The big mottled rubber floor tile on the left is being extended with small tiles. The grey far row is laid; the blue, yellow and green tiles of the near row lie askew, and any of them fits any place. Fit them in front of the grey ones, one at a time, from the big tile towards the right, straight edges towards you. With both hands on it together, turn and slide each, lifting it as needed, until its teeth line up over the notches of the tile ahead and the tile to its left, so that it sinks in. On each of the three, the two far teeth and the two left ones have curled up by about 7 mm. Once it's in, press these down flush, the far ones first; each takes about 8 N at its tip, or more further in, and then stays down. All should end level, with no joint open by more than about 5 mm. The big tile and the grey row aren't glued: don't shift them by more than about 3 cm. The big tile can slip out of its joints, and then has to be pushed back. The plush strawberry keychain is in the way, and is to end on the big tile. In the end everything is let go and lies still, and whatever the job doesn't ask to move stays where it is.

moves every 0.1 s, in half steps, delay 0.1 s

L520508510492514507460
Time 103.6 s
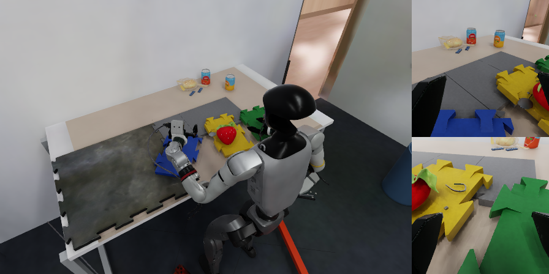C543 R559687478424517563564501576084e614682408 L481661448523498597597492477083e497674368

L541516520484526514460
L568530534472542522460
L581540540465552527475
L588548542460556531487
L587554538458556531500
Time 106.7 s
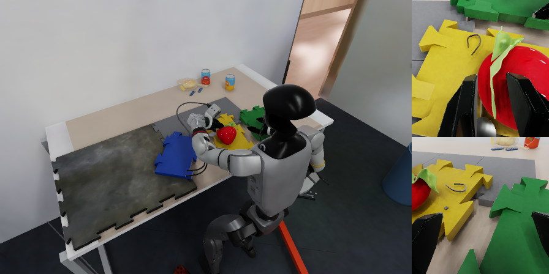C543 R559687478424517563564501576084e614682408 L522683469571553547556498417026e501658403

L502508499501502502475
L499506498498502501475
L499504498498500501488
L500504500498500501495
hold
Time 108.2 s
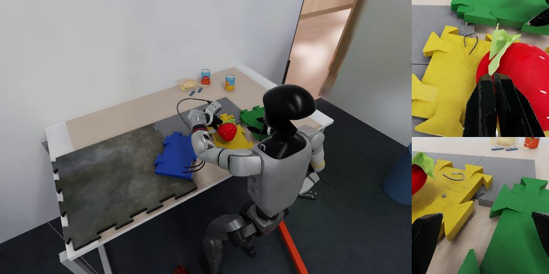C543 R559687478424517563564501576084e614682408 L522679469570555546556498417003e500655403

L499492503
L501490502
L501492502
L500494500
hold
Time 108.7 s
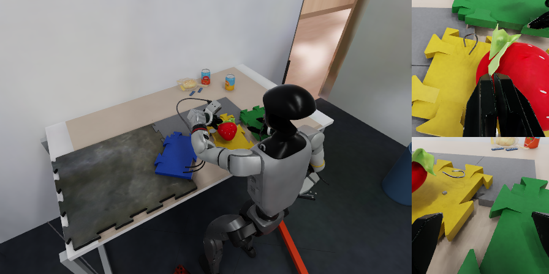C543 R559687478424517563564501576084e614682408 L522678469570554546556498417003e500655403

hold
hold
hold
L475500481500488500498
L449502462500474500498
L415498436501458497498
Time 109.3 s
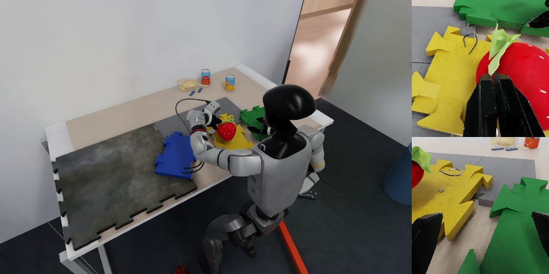C543 R559687478424517563564501576084e614682408 L519678467568554549560497420003e498656399

L405492425501450497498
L391484416503444497498
L390482419503444497498
L385482417505442496498
L381484416506440498498
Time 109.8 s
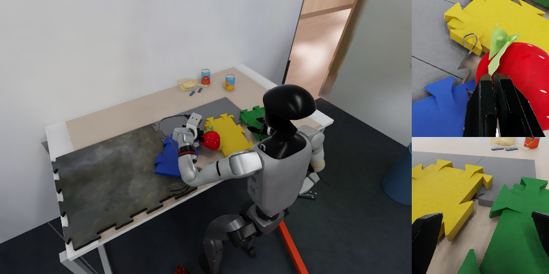C543 R559687478424517563564501576084e614682408 L496679449546554571586495449003e490663376

L376484415504438499498
L374482414504438499498
L370486411502438499498
L369490407502438499498
L366490404502438499498
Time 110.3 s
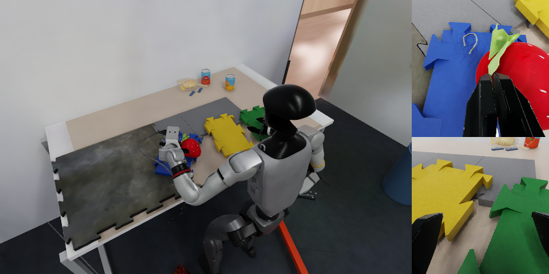C543 R559687478424517563564501576084e614682408 L471678431512553584599493491003e491663359

L365494400500436500498
L364496398497436499498
L365500394496434499498
L365504389495434497498
L367508387493434498498
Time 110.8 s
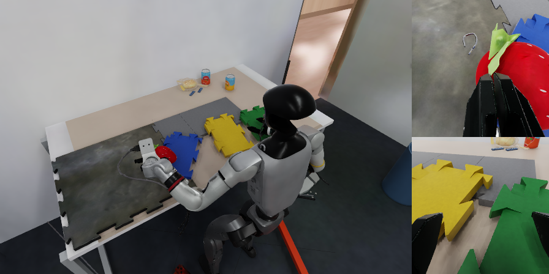C543 R559687478424517563564501576084e614682408 L444676412476552582593490534003e492661353

L375532393493438498498
L386556399493444498498
L424566425493460498498
L456566445489476498498
L483546468489490499498
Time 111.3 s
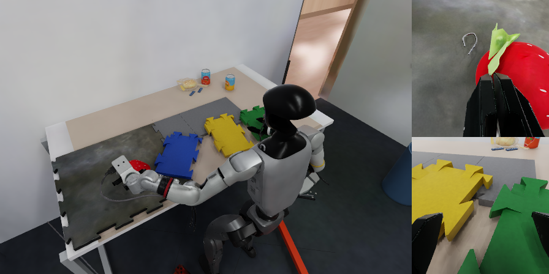C543 R559687478424517563564501576084e614682408 L421682395448552567573487567003e489659356

L491534480490496501498
L497522486492498501498
L500514487492500501498
L500510487492500501498
L500510487492500501498
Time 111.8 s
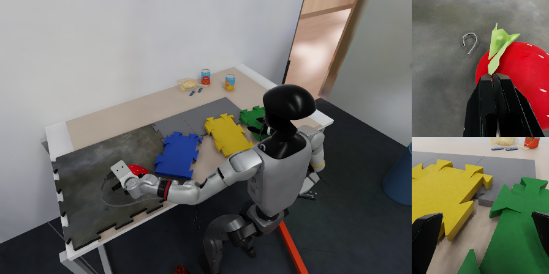C543 R559687478424517563564501576084e614682408 L419686393446553566572488569003e489659357

L499510485492500501498
L499512485492498501498
L500508487494498500498
L498502494
hold
hold
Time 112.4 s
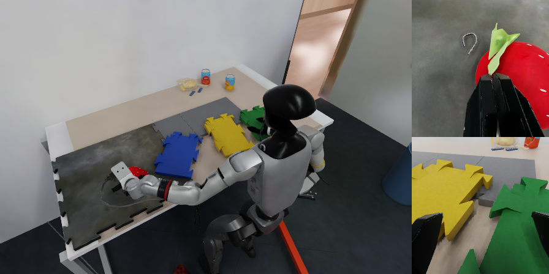C543 R559687478424517563564501576084e613682408 L420688392446555564572490569003e489659357

hold
R487488494499496498500 L499500498498500501523
R473476488499492498500 L499500498500500500523
R450470477498486494500 L509472489500500500517
R437472469496482495500 L518442479
R428482463496480493500 L522438497492516507500
R426490462493478492500 L519450525484532514500
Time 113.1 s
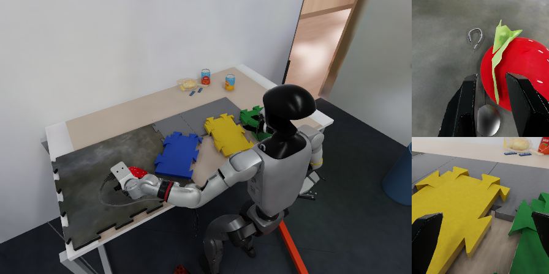C543 R551682475420519557558499582084e612682412 L421684389446557562572493569025e490658354

R424496462495478491500 L522470541469552521500
R423500461493478492500 L526480544460562524500
R425504460495478491500 L527480543455568528500
R425504460495478491500 L527484543453568529500
R427504459494478489500 L529494541450568527540
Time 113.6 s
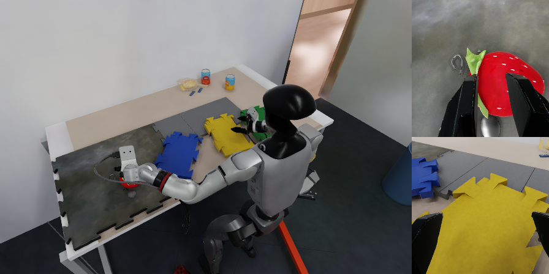C543 R534679467413524543544499590084e605682420 L426675398462565566592520534025e487650354

R427508459493480485500 L530500538450568527540
R430510456492482482500 L530510532448566528540
R431512454493484479500 L531516528448566528525
R436514450491486473500 L531522528448566528513
R439514445490488472500 L532526527448568528500
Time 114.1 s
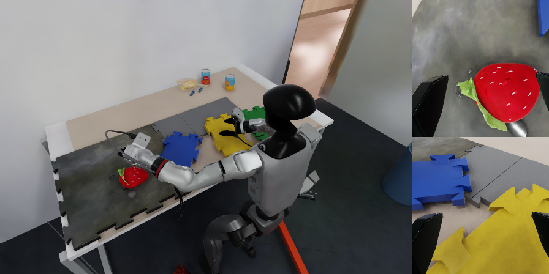C543 R518679459411534530531499595084e592680427 L432673407477580556587543475081e484644361

R445518443491490467500 L533534529448568526500
R446520440490492463500 L535534528448568526500
R450520439491492461500 L533534529448568528500
R452522438490494459500 L532534527448568528500
R455526441492494456500 L534534531448568528500
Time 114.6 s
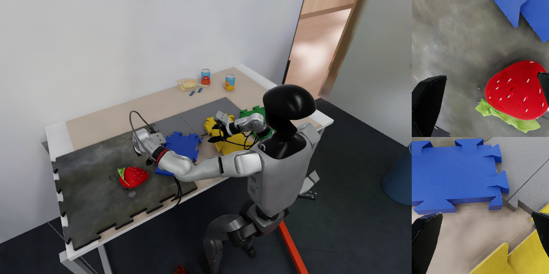C543 R504679446418554520524499597084e573675428 L439678414481592534550539423083e483643370

R455528443492496456500 L532536531448568528500
R455534437488492460500 L532538533448568528500
R453540431485492463500 L531540534450570527500
R464538451492496471500 L525536525460556524500
R474536467494498477500 L520528521468546519500
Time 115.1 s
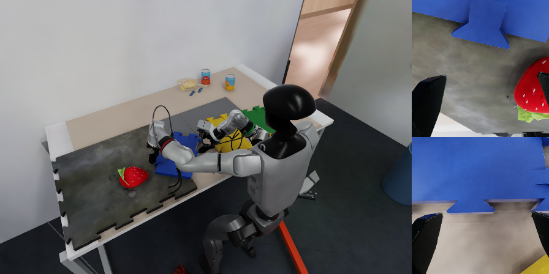C543 R494685433436575513519499598084e558665426 L446686420472595511498511401083e484643380

R489522487500500487500 L511512515482526510500e504494518
R493510492502498493500 L509504514493514504500
R496500495 L504502507
R496498495 L505500509
R496494495 L506498511
